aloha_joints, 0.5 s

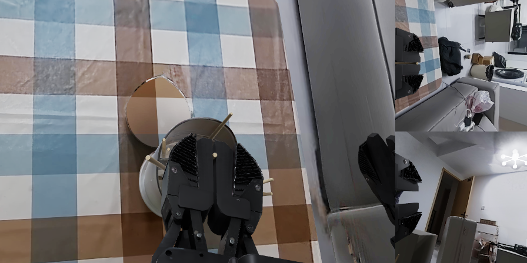R joints 13 -40 35 -99 -105 -11 45, 384 -123 338, 79 55 28, 34 -1 -94, 18. L joints 0 52 -49 -139 51 14 51, 376 74 350, 86 -26 -45, -24 -96 10, 3. Camera 297 206 709, 25 -31 -92, -8 -95 30
[-0.007, 0.915, -0.850, -2.429, 0.897, 0.251, 0.898, 0.03, 0.229, -0.698, 0.612, -1.722, -1.828, -0.184, 0.793, 0.22]

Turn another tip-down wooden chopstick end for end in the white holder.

[-0.038, 0.881, -0.872, -2.424, 0.885, 0.313, 0.934, 0.00, 0.251, -0.684, 0.608, -1.742, -1.833, -0.207, 0.782, 0.23]
